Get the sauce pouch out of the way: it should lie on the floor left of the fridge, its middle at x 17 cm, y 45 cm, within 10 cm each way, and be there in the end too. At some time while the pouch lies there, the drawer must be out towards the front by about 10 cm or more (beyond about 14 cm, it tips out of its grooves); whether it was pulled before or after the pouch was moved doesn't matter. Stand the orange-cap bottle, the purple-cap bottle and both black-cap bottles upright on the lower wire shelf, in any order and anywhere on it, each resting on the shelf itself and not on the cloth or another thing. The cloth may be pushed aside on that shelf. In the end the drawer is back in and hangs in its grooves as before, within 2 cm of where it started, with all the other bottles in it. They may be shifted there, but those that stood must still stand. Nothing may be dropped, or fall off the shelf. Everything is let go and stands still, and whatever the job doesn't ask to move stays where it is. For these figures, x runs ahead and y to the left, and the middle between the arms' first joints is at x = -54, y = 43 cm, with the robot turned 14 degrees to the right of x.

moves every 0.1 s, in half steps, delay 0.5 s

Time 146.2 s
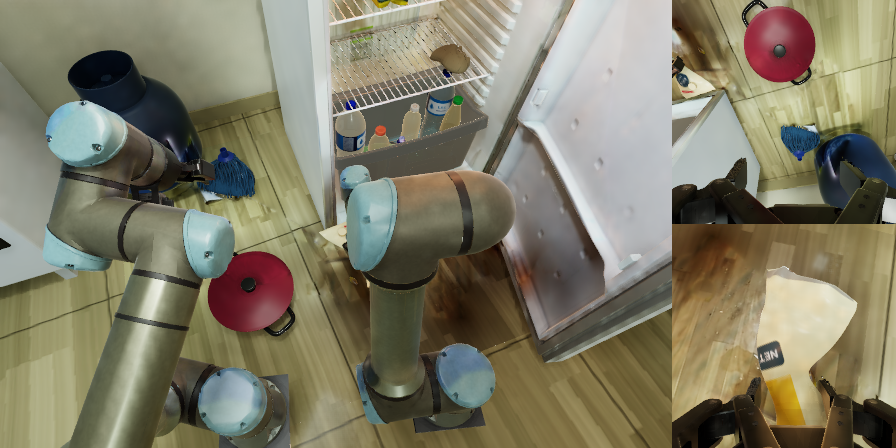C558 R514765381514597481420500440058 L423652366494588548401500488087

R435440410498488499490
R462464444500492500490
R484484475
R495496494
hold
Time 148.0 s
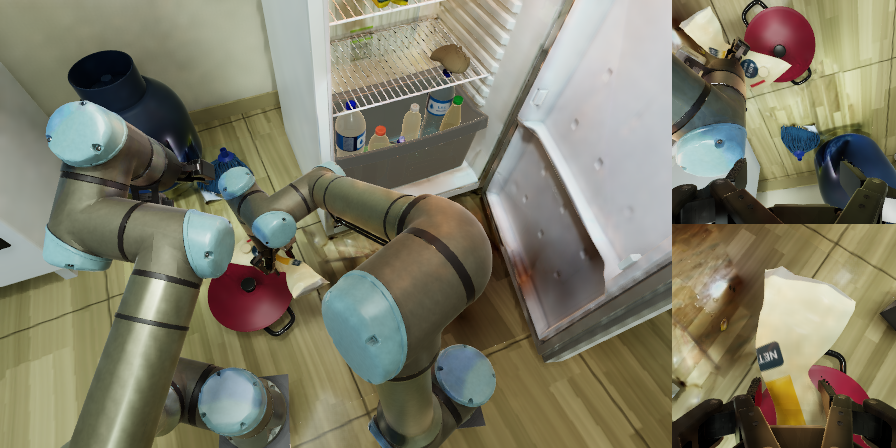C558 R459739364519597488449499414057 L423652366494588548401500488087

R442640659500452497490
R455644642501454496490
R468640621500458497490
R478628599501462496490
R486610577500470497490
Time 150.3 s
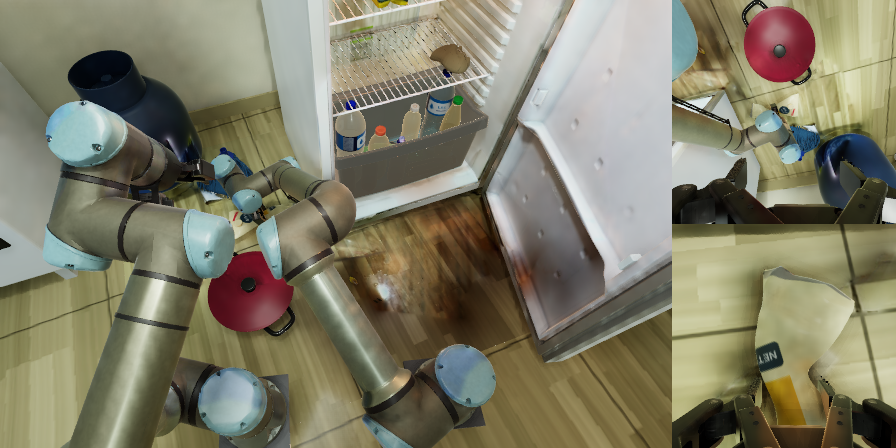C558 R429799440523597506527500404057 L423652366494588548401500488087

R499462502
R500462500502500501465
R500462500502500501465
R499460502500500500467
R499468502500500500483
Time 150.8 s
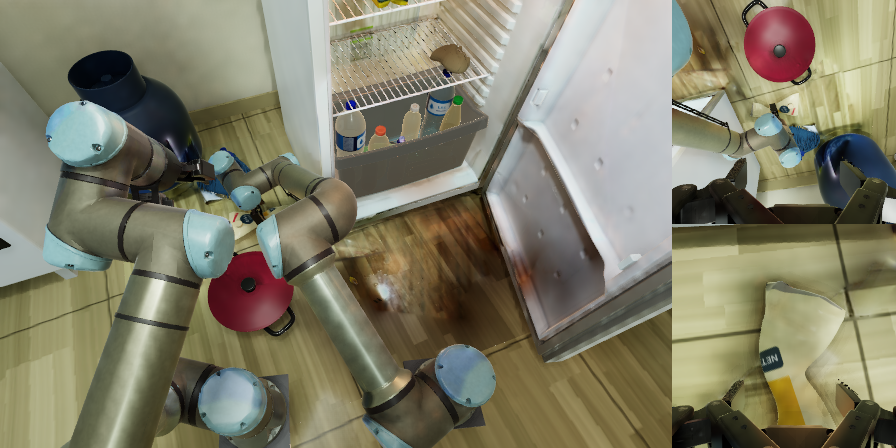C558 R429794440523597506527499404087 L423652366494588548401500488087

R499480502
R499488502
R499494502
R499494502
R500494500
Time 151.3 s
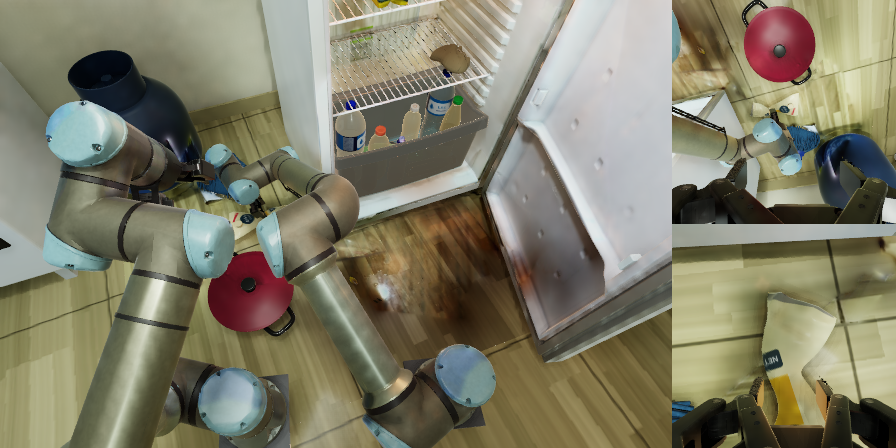C558 R429787440523597506527499404053 L423652366494588548401500488087

R500494500
R500494500
hold
hold
hold
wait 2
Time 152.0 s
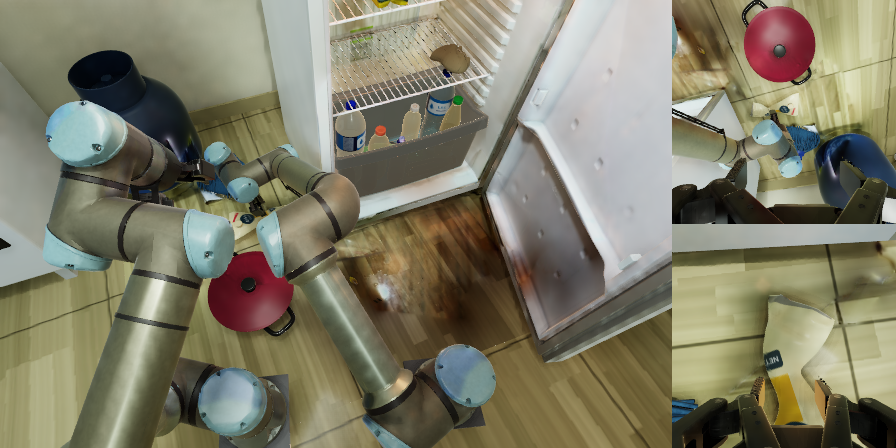C558 R429785440523597506527500404052 L423652366494588548401500488087

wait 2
R503496500503496500500
R506488499507494500500
R511478498512490501500
R513470492514488501500
R518464489518484499500
R525456484521482499500
R533448477524480498500
R540440470527480498500
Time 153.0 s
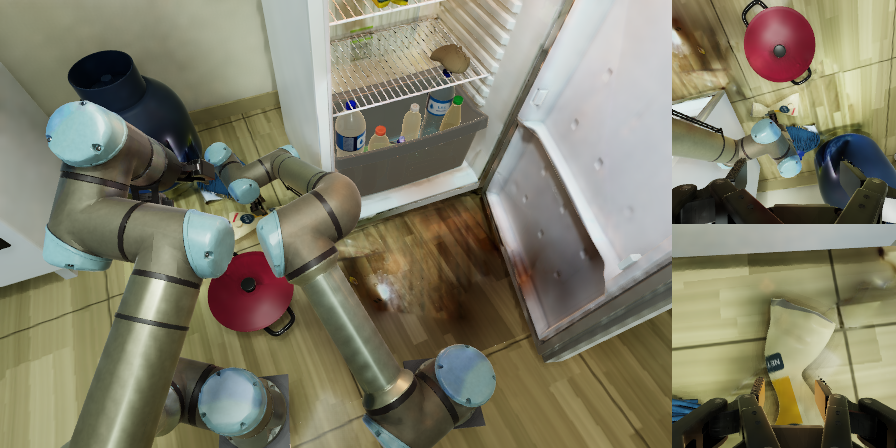C558 R430784440523597510530502405052 L423652366494588548401500488087

R547432461528480496500
R556426452531480496500
R565420441531480496500
R575418431532480494500
R585414421530482493500
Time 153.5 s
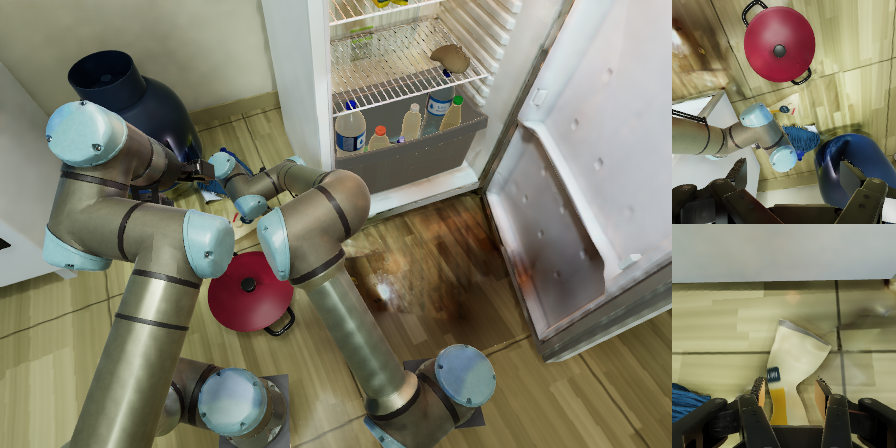C558 R436774437521594528542517411052 L423652366494588548401500488087

R591412413532484491500
R597410406532486491500
R602412399532488491500
R608414394530490490500
R610418392529492492500
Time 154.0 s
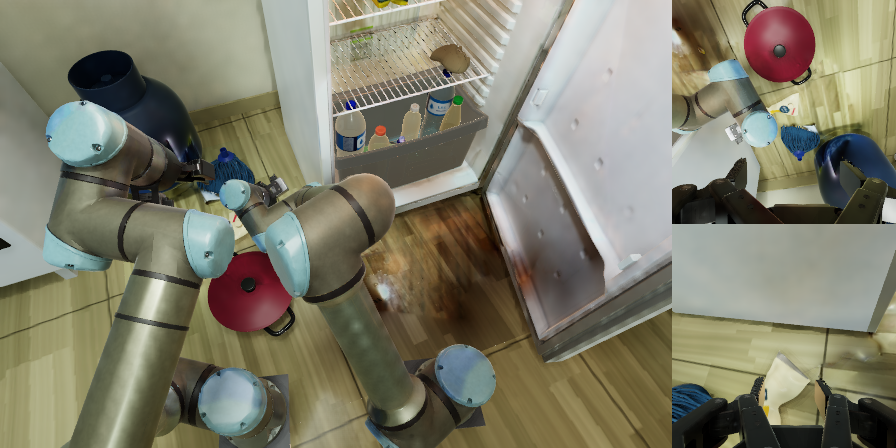C558 R451757424518583553556535425052 L423652366494588548401500488087

R608422394526492492500
R606430397523494493500
R600438402520496493500
R592446412518498493500
R578454424516498495500
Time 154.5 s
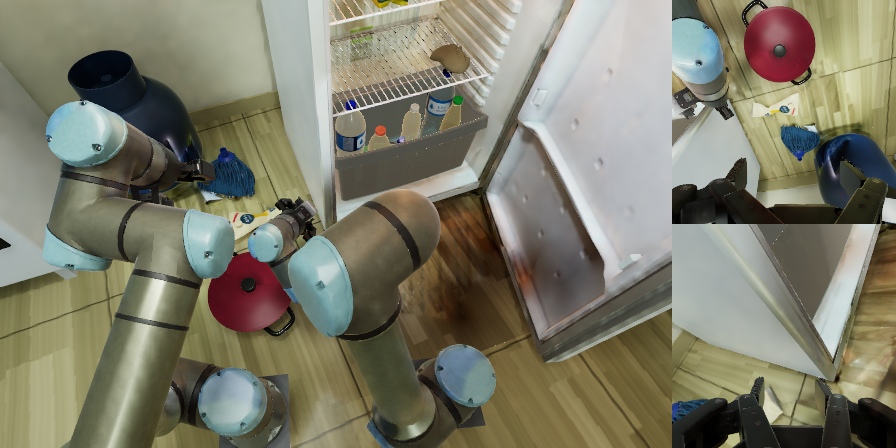C558 R472738405517568571565547440052 L423652366494588548401500488087

R564464438514500495500
R548474451510500497500
R529484472
R512494487
R501500498
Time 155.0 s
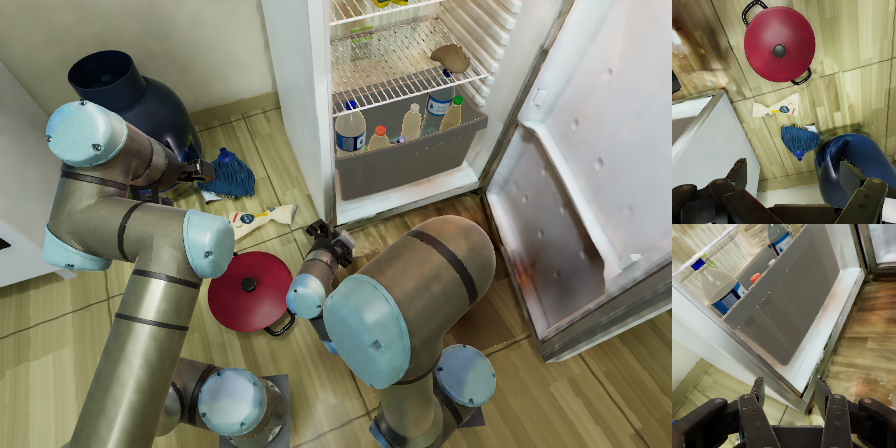C558 R498721380518551584570553453052 L423652366494588548401500488087

hold
hold
hold
R498502509502500501500
R496504535503504512500
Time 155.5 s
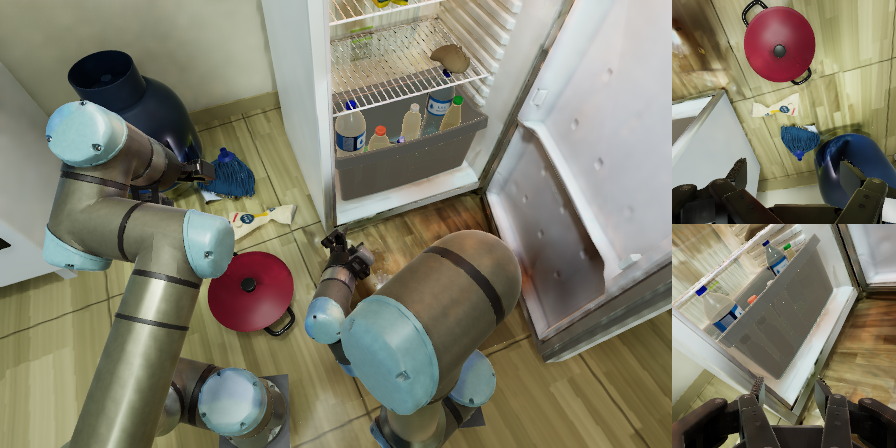C558 R507717372518546587571555456052 L423652366494588548401500488087

R497506576508510526500
R503508618511516541500
R516508651518518549500
R538506675523518555500
R567502689530518556500
R600498689534516554500
R626496674539516547500
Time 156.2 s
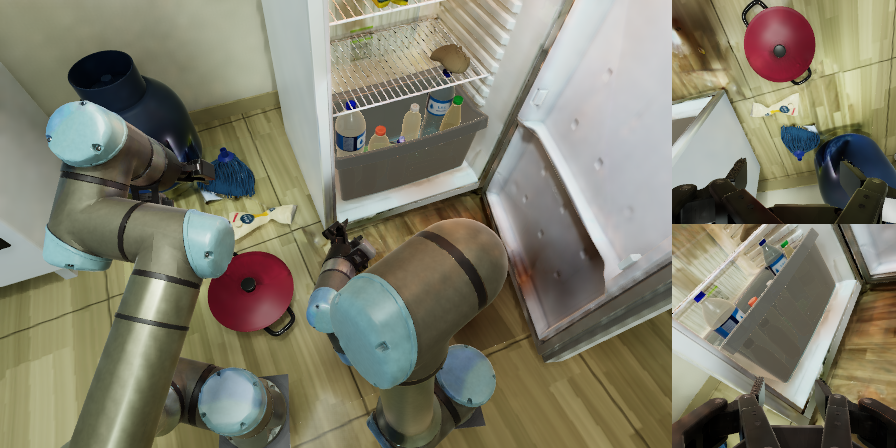C558 R506717380517545587563563455052 L423652366494588548401500488087

R647496650543512540500
R655498620541510532500
R652500588537508523500
R632504558532506517500
R603506533524504511500
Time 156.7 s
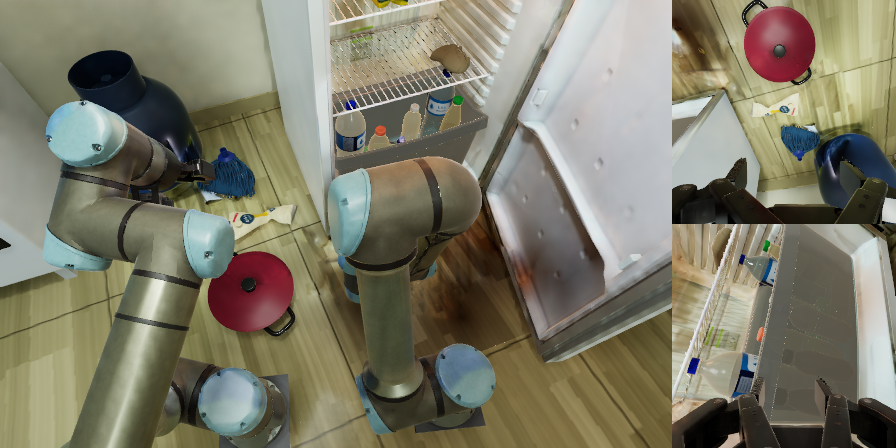C558 R520717421512531594524591467052 L423652366494588548401500488087

R565506517515502504500
R528504506
R507504500
hold
hold
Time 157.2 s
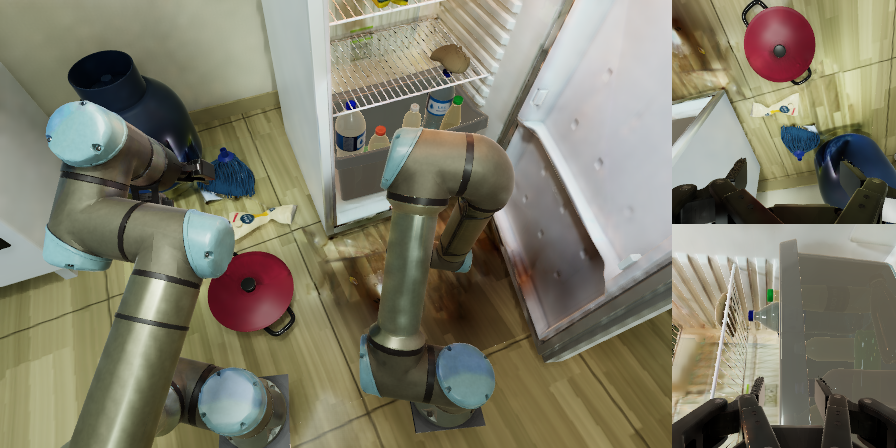C558 R552716444515504599501600495052 L423652366494588548401500488087

hold
R494500518
R482494549
R476488565
R483490542
R493492512
R498496499
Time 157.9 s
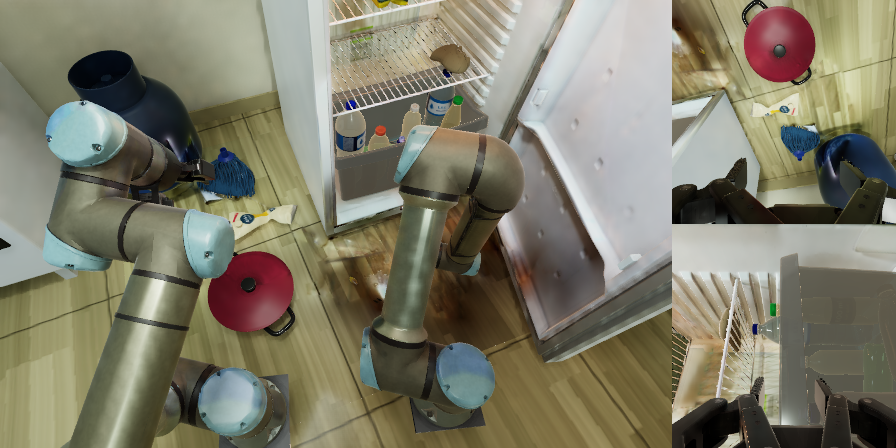C558 R558717445516500599501600500052 L423652366494588548401500488087

hold
R498496499
R498496499
hold
R499494502
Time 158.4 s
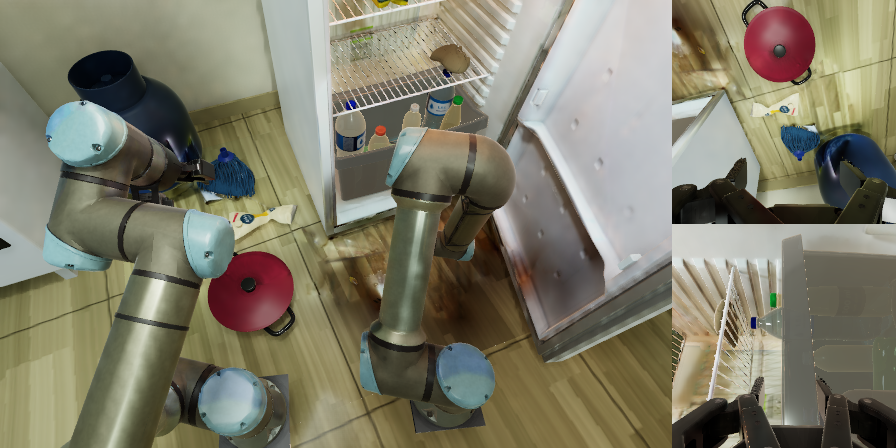C558 R555716454516500599500600499052 L423652366494588548401500488087

R500492500
R500488500
R500488500
R500490500
R500492500
R500492500
R500492500
R500492500
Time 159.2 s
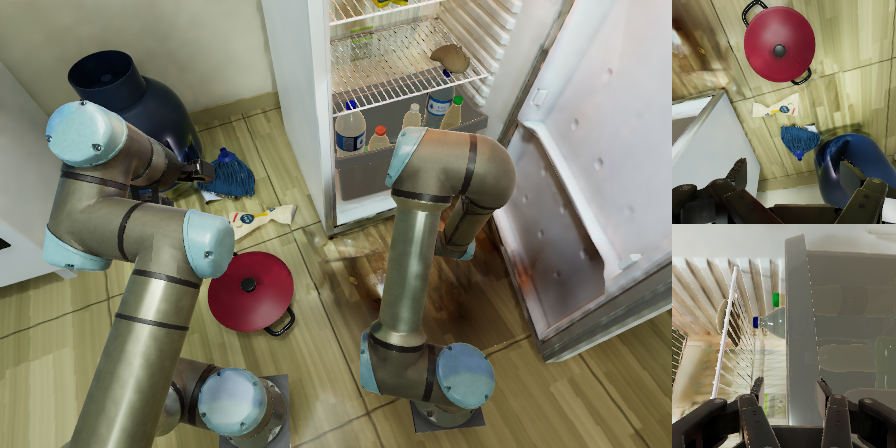C558 R555715454516501599500600499052 L423652366494588548401500488087

R500492500
R500492500
R500492500
R500494500
R500492500
R500492500
R500492500
R500492500
R501492498
R502492497
R503492492
R506492489
R507492485
R509492484
R509492482
R509492482
R509492482
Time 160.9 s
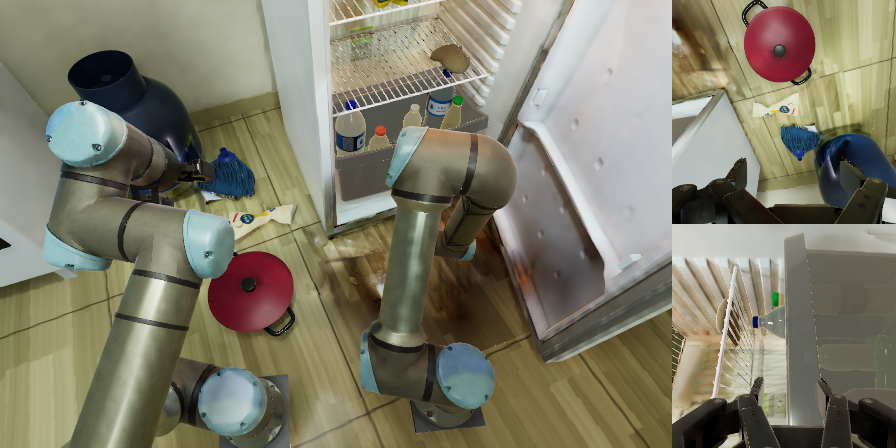C558 R555715453515501599500600499052 L423652366494588548401500488087

R509492482
R510492480
R510492480
R509492482
R509492482
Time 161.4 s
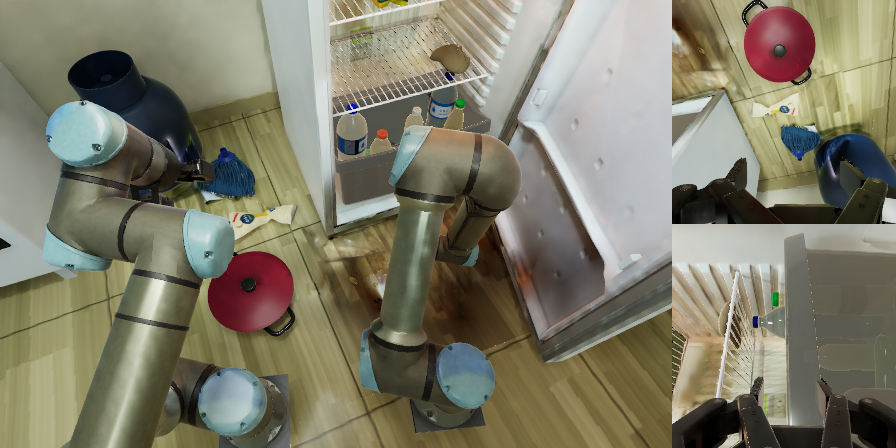C558 R556715449515501599500600499052 L423652366494588548401500488087

R509492482
R510492480
R510492480
R510492480
R509492482
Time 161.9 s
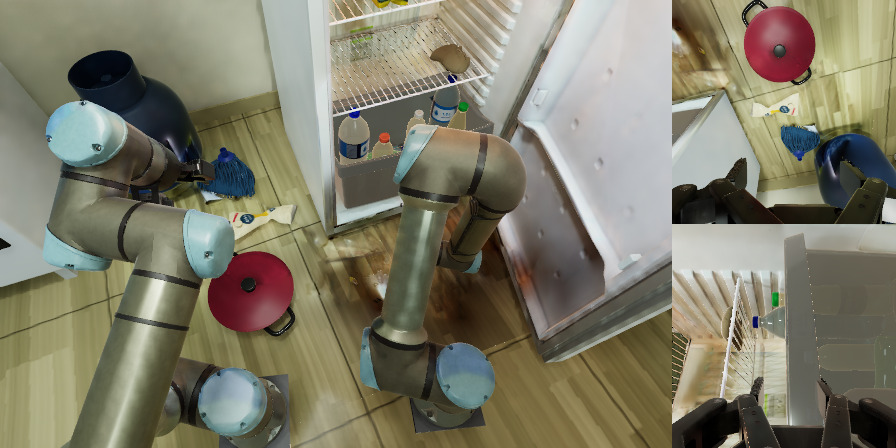C558 R558715445515501599500600499052 L423652366494588548401500488087

R509492482
R509492482
R510492480
R509492482
R509492482
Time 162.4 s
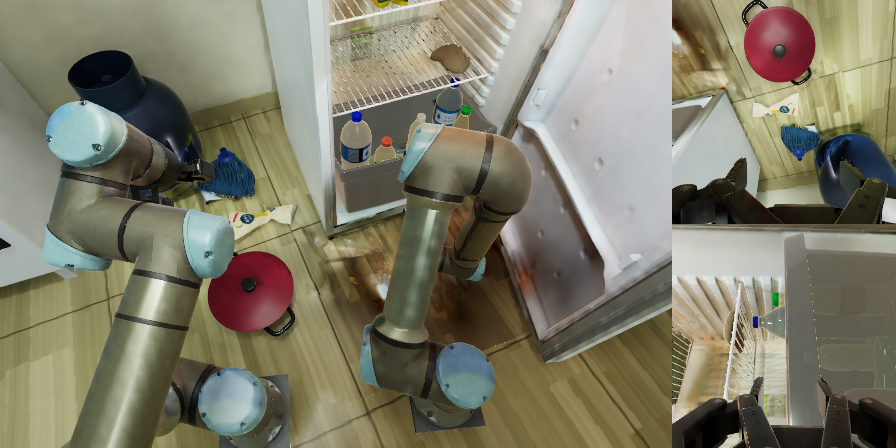C558 R560715441515501599500600499052 L423652366494588548401500488087

R509492482
R510492480
R509492479
R509492479
R507492480
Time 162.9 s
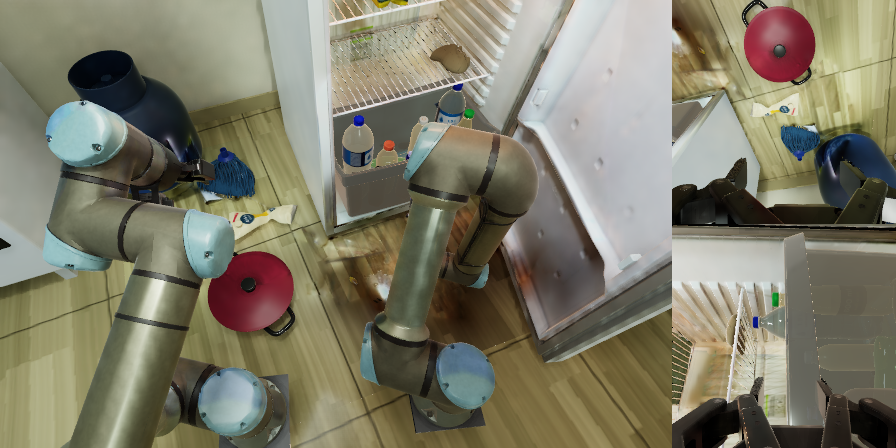C558 R561715437515501599500600499053 L423652366494588548401500488087

R510492480
R509492482
R510492480
R508492483
R507492485
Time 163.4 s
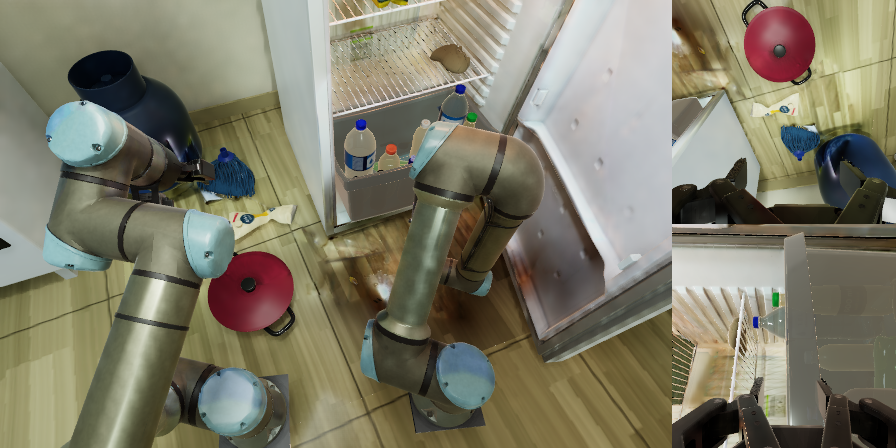C558 R562714433515501599500600499053 L423652366494588548401500488087

R503492490
R503492492
R504496495
R502498497
R502504497
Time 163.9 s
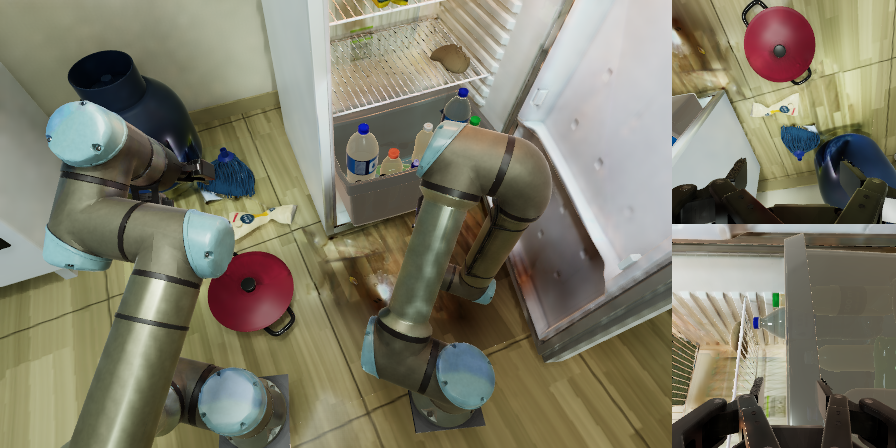C558 R564714429516501599500600499053 L423652366494588548401500488087

R501508498
R503512500
R503512500
R505508494502500501494
R507506488499500502495
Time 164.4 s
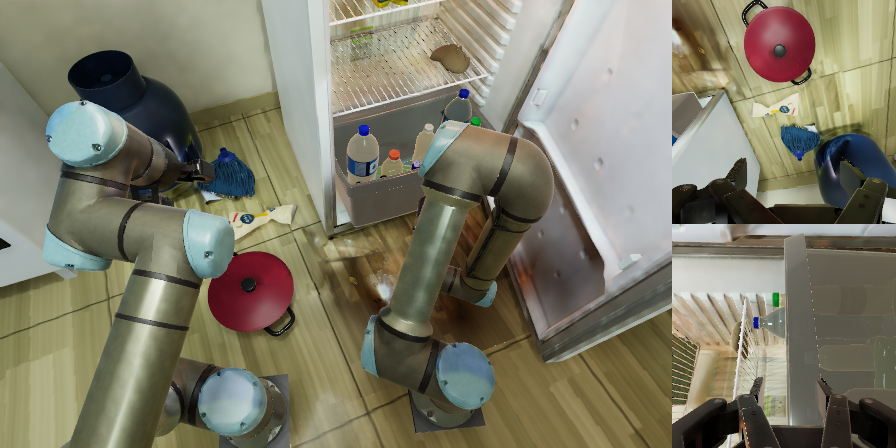C558 R564715428515501599500600499053 L423652366494588548401500488087

R507504488499500502495
R507500488
R506500489
R507500485
R508500486
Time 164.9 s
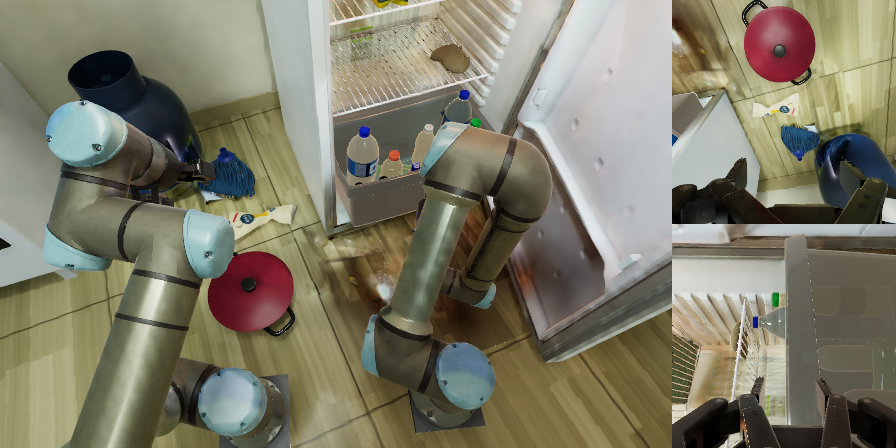C558 R565716428515500599501600500051 L423652366494588548401500488087

R507500488
R507500490
R500500500
R500500500
R495500514
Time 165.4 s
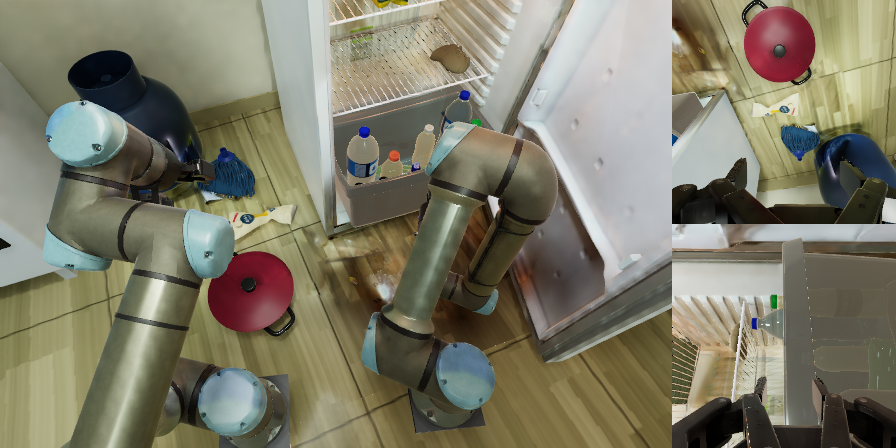C558 R565717425515500599500600500047 L423652366494588548401500488087

R498500509
R497500508
hold
hold
R500504500
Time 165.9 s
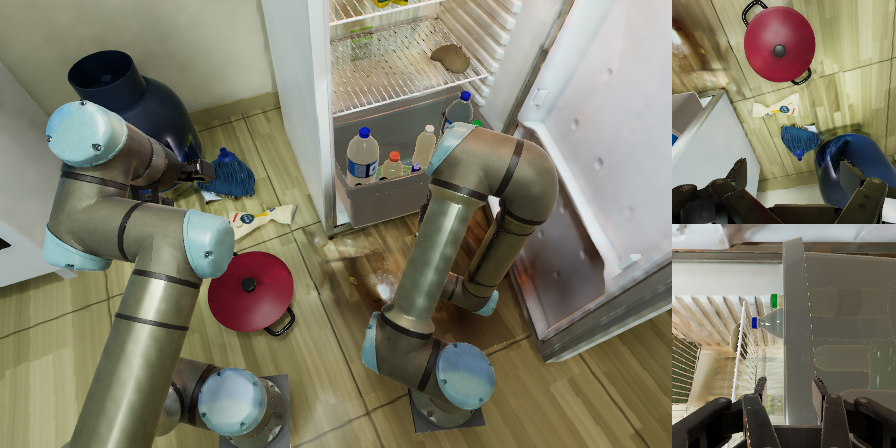C558 R565717425515500599500600500047 L423652366494588548401500488087

R500508500
R498508496
R499506492
R501506488
R506506489
R506506489
R504506491
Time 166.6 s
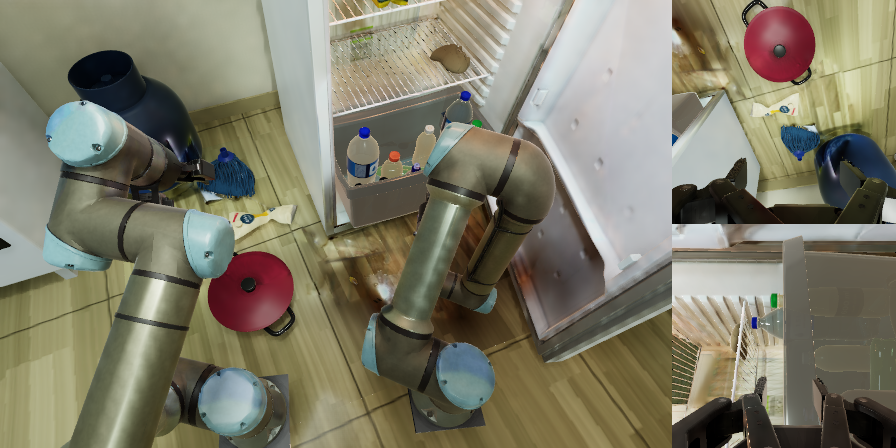C558 R565717425515500599500600500047 L423652366494588548401500488087

R504506491
R505506494
R505508494
R504508495
R505508494
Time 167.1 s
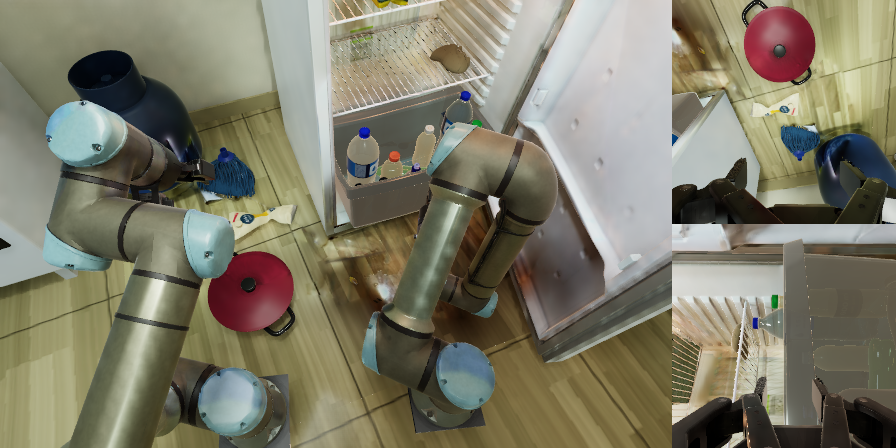C558 R565717423515499599500600500047 L423652366494588548401500488087

R505506494
R505506494
R502506494
R504506495
R504506495
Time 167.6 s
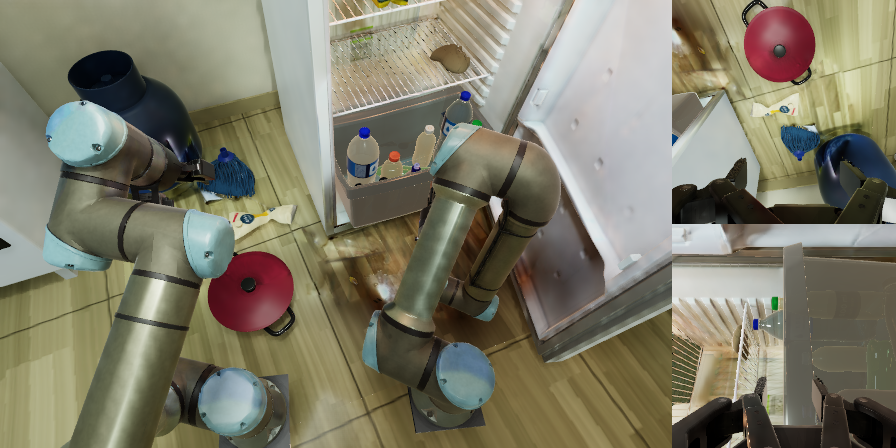C558 R566717422515499599500600501047 L423652366494588548401500488087

R504506495
R502506494
R502508494
R504508495
R504508498
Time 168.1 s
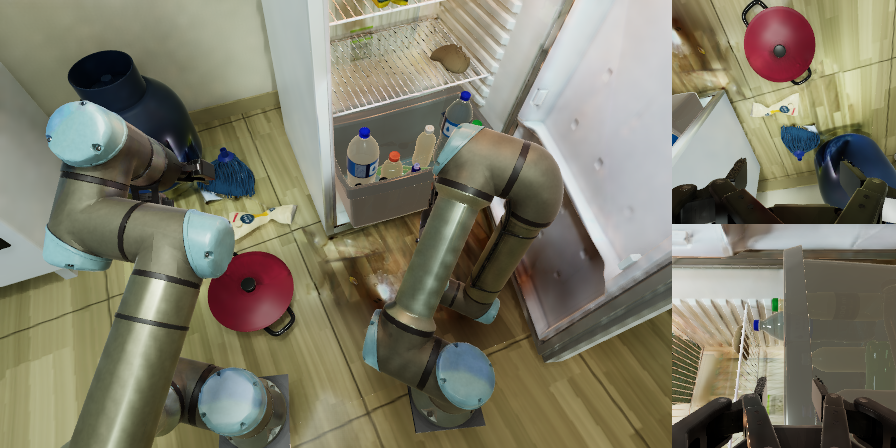C558 R566717421515499599500600501047 L423652366494588548401500488087

R503506500
R502506501
R502506501
R500504500
hold
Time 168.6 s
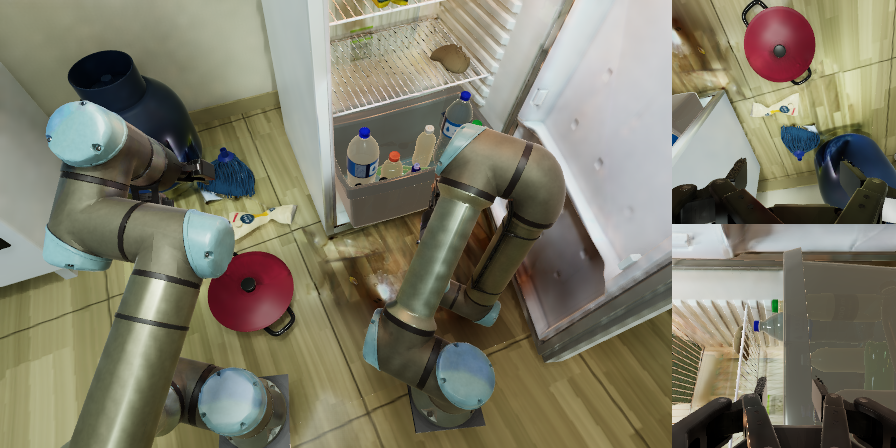C558 R566717420515499599500600501047 L423652366494588548401500488087

hold
hold
R502496501
R506482505498500503500
R511462508498502506500
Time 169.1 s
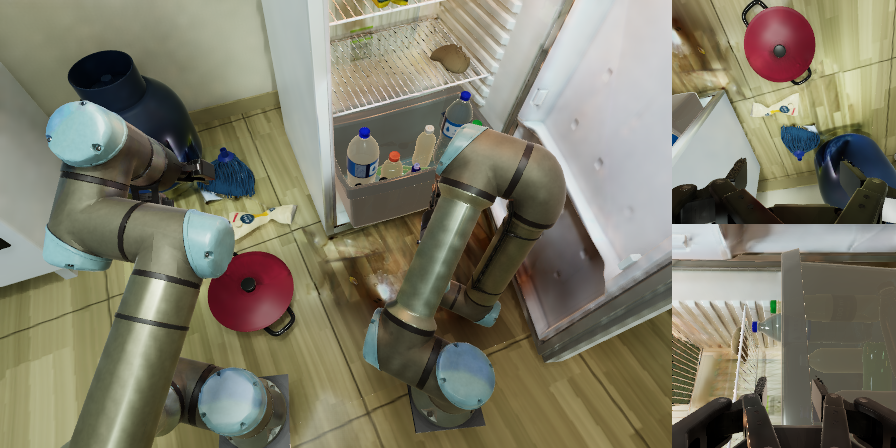C558 R567718420515500599500600500047 L423652366494588548401500488087

R514440511497504508500
R516424509496506509500
R513412502494506511500
R510406493493508512500
R506406482493510512500
R499408472493510512500
R495416461493510512500
R492426454494508511500
